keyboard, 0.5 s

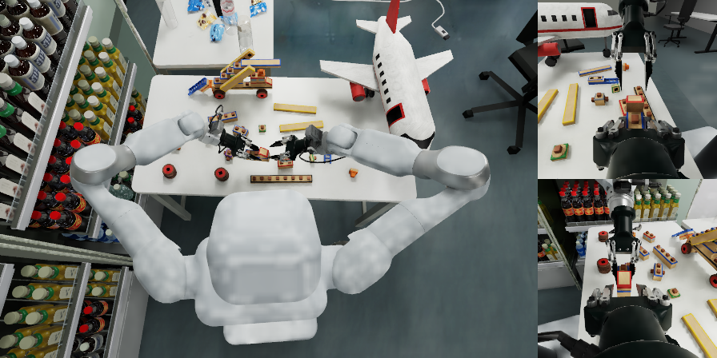R -1 1062 467, -77 63 12, 18 3 98, 47. L -44 1110 472, 79 60 -16, -18 -3 -98, 31. Camera 1216, -1 95 32, 100 1 0

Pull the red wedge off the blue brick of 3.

R> a13 f11 w1 x1 L> x31
